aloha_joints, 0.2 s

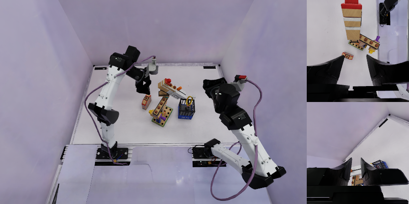R joints 26 47 65 -31 33 56, 277 -244 375, 98 -12 -18, -22 -63 -74, 30. L joints -25 113 140 -96 44 56, 298 61 313, -6 -74 -67, -100 2 7, 74. Camera -178 27 953, 51 1 -86, 0 -100 -2
[-0.435, 1.977, 2.441, -1.673, 0.772, 0.975, 0.90, 0.454, 0.813, 1.143, -0.542, 0.569, 0.981, 0.36]

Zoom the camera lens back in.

[-0.403, 1.906, 2.400, -1.616, 0.811, 1.026, 0.91, 0.438, 0.813, 1.118, -0.595, 0.593, 0.959, 0.36]
